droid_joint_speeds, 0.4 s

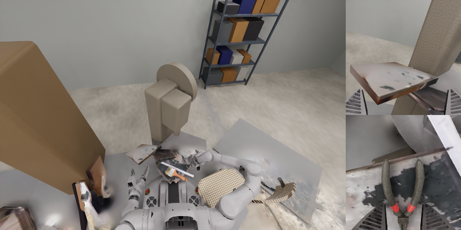R joints 14 -61 -107 -121 -66 37 40, 491 -118 18, 36 21 -91, -49 87 0, 53. L joints 140 -16 -10 -167 -16 32 -11, 358 264 177, 93 1 -37, 12 -95 28, 119. Camera -75 50 1273, 68 -3 -74, -1 -100 3

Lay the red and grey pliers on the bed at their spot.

[0.00, 0.00, 0.00, 0.00, 0.01, 0.01, 0.00, 0.57, 0.00, 0.00, 0.00, 0.00, 0.00, 0.00, 0.00, 0.01]
